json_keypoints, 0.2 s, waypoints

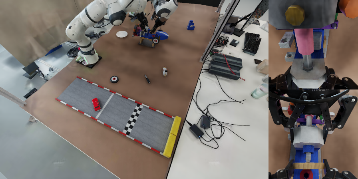R 410 15 158, -52 8 -85, -10 98 16, 64. L 353 8 157, 50 5 -86, -9 100 0, 65. Camera 846 -1128 869, -28 48 -83, 87 49 -2
{"right": {"points": [472.5, 5.0, 260.3, 414.5, -25.9, 151.5, 405.9, 56.2, 164.9]}, "left": {"points": [292.7, 2.3, 261.1, 348.7, 50.5, 157.4, 356.7, -34.6, 157.4]}}

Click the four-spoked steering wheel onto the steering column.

{"right": {"points": [472.5, 5.0, 260.3, 412.4, -6.1, 154.7, 408.0, 36.3, 161.7]}, "left": {"points": [293.6, 2.3, 258.4, 350.8, 32.0, 154.6, 355.4, -13.7, 154.2]}}
